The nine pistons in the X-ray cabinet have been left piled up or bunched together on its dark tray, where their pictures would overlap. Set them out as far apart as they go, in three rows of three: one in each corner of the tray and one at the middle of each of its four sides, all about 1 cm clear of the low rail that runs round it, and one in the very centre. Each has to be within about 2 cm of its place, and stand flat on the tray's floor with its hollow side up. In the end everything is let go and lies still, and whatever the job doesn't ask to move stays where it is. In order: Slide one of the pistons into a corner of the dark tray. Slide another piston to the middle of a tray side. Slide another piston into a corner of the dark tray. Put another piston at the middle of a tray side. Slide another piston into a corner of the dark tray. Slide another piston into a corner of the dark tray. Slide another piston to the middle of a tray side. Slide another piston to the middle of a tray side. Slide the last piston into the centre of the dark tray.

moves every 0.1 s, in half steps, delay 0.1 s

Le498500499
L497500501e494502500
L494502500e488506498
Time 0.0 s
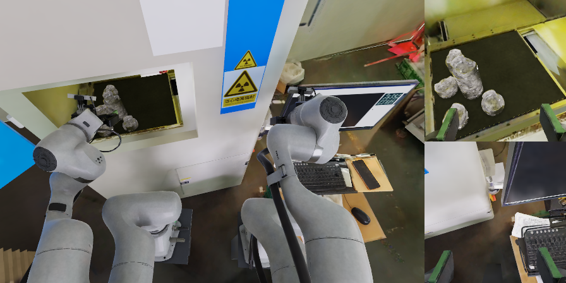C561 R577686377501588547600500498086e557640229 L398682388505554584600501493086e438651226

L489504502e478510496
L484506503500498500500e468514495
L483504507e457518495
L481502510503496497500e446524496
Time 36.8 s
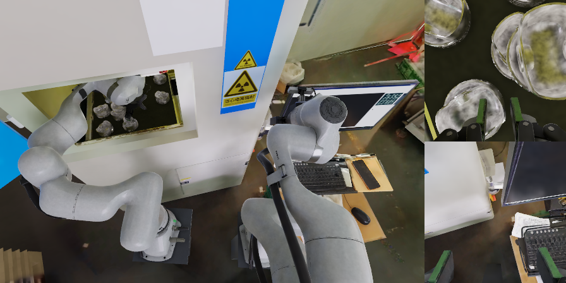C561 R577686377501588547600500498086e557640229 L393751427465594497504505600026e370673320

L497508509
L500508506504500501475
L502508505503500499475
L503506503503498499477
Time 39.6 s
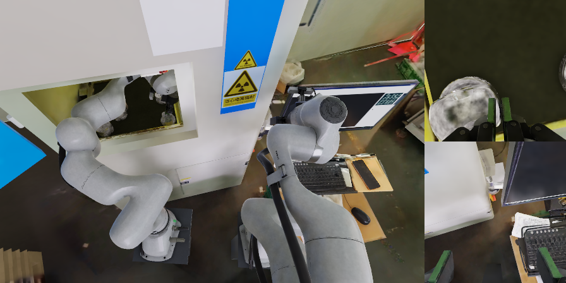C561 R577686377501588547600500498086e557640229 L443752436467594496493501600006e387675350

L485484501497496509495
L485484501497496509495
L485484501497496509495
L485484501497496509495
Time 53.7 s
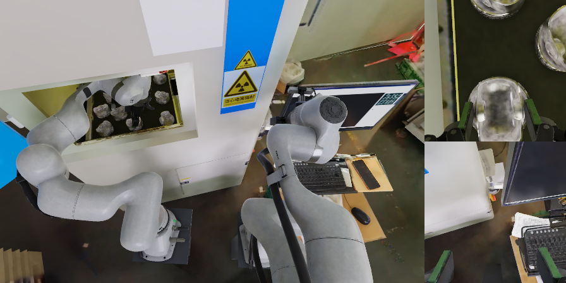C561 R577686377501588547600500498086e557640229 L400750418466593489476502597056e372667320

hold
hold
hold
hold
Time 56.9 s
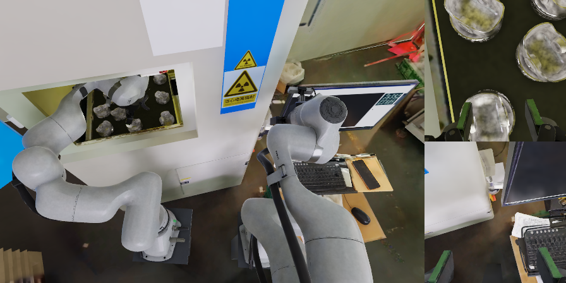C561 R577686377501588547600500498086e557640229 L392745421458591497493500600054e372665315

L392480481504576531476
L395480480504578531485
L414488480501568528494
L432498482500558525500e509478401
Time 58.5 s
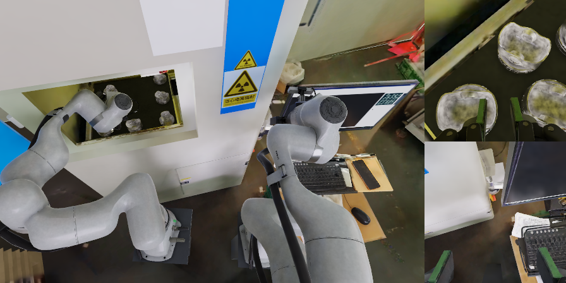C561 R577686377501588547600500498086e557640229 L367745420445579529548501588026e369665290

L501500492
L501502492
L502502494
L501502496
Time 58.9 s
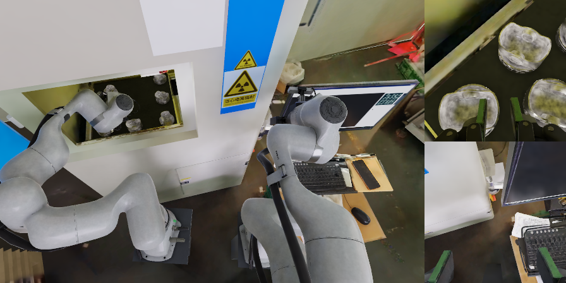C561 R577686377501588547600500498086e557640229 L367745419444578529549503587026e370662290

hold
hold
hold
hold
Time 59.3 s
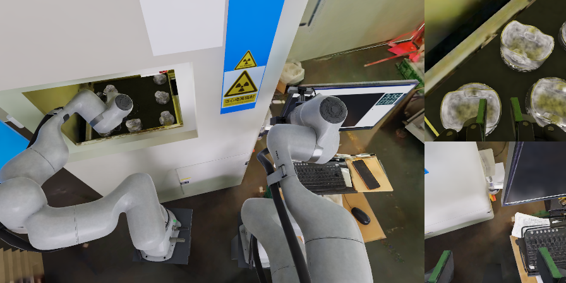C561 R577686377501588547600500498086e557640229 L367745418445579528548502587026e370662290

hold
L499508504
L496516505
L494526506
L490534509
L489536513
L488534517
L490526522
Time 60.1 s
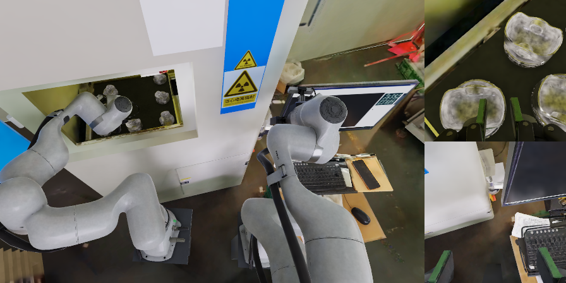C561 R577686377501588547600500498086e557640229 L367749417446580527548503587026e370663290

L492518523
L496510524506498502500
L496504522506498502500
L497502520506498502500
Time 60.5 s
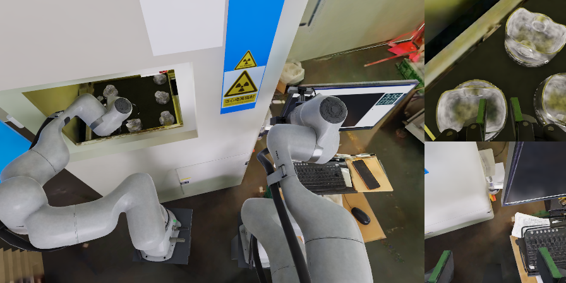C561 R577686377501588547600500498086e557640229 L366751418446580527549503587026e369664290

L495502520506498502500
L496502518506498502475
L496502518506498502475
L496502518506498502477
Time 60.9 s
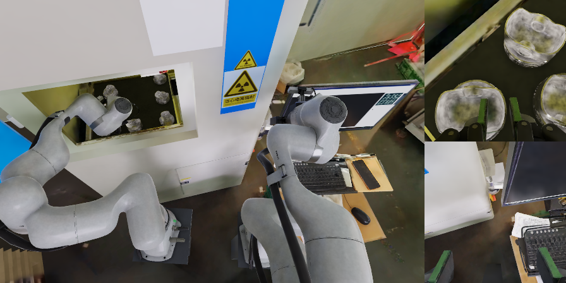C561 R577686377501588547600500498086e557640229 L366751418446580527549503587019e369664290

L497504516504498501486
L497506509502498501495
L498506506499498502494
L497506501499500502494
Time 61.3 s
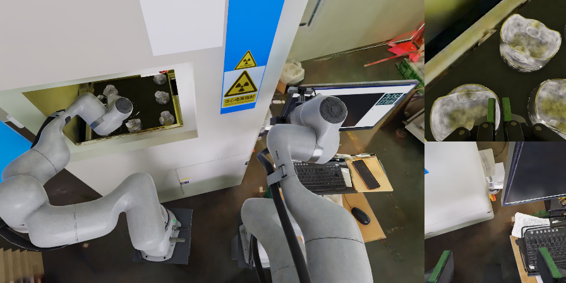C561 R577686377501588547600500498086e557640229 L366751420446579529548501588006e369665291

L498506499
L499506497
L499506496
L499506496
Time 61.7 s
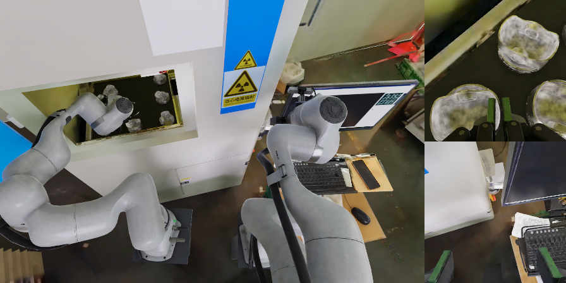C561 R577686377501588547600500498086e557640229 L366751420445578529549501587006e369665292

L499494496
L499482496
L490472492498484499494
L481462487498472499494
L472462482498456499494
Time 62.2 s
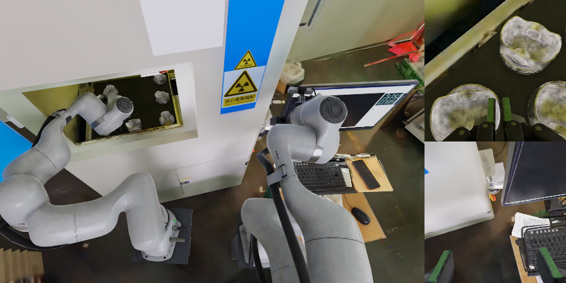C561 R577686377501588547600500498086e557640229 L365751420444578527545502589006e369665293

L468464482499448502494
L477476488499460502494
L487486495499474502494
L495490496499486502494
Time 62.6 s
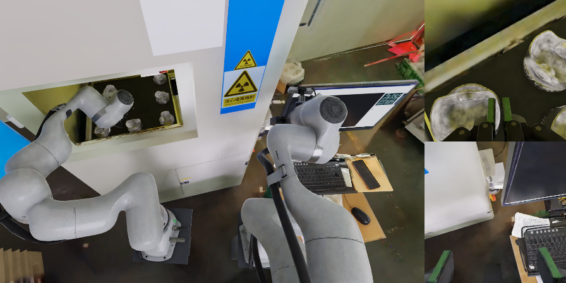C561 R577686377501588547600500498086e557640229 L361750417440579514525502597006e369665297

L496490494499492502494
L496486492
L496486492
L498486493
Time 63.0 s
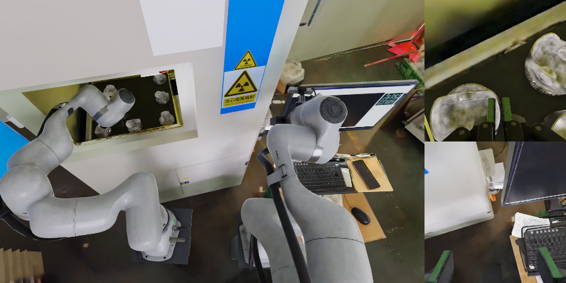C561 R577686377501588547600500498086e557640229 L361751418439578512522501598006e369665299

L498486493
L498486493
L498488493
L498488493
L498488495
L499488497
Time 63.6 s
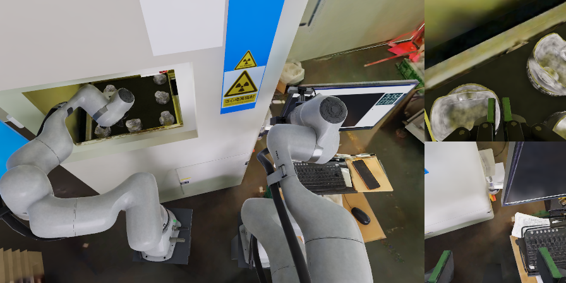C561 R577686377501588547600500498086e557640229 L360751417439579511521502598006e369665299

L498488499
L499488502
L501492503
L501494503
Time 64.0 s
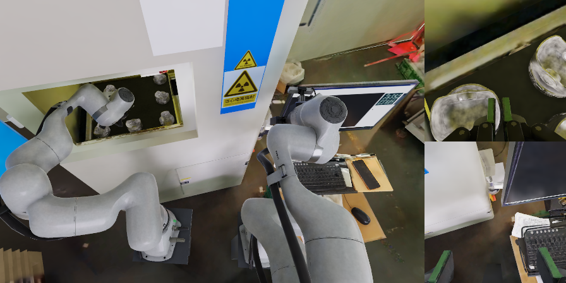C561 R577686377501588547600500498086e557640229 L360749417438578511520503598006e370663300

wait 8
L500508500
L500514500
L500516500
L500520500
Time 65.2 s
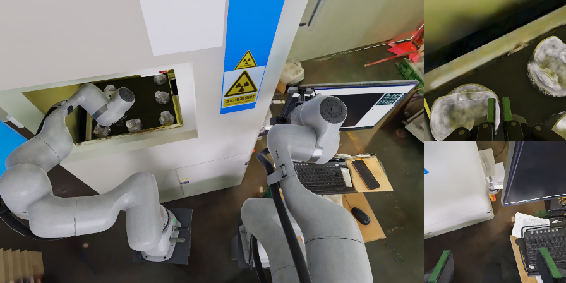C561 R577686377501588547600500498086e557640229 L360749417438578511520503598006e370663300

L499516502501500498516
L499514504501502498516
L498510506503502499516
L498510506503502499507
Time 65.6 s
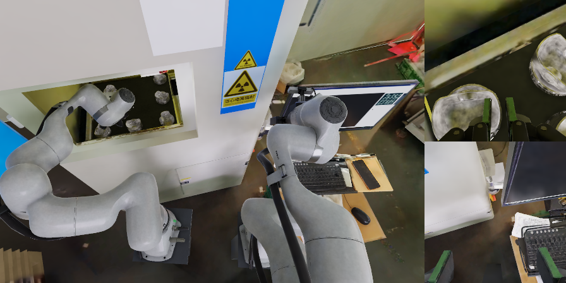C561 R577686377501588547600500498086e557640229 L360750416438578510520503598019e370663300

L498510506
L498510506
L498510506
L499510504
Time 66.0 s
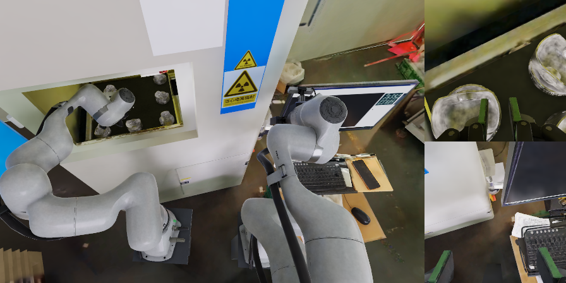C561 R577686377501588547600500498086e557640229 L360750417438578511521503598023e370663300

L499510502
L500508500
L502506501
L501482503
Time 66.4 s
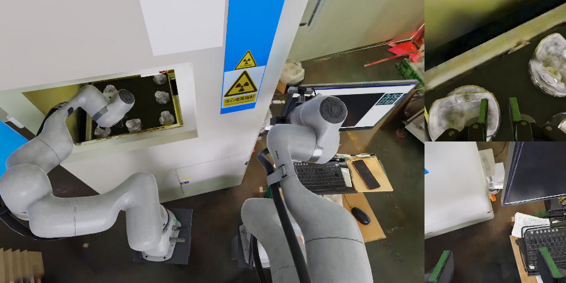C561 R577686377501588547600500498086e557640229 L360752417439578512521502598023e369664299

L501458503
L502434520500498500500
L501418534
L501422577494492500500
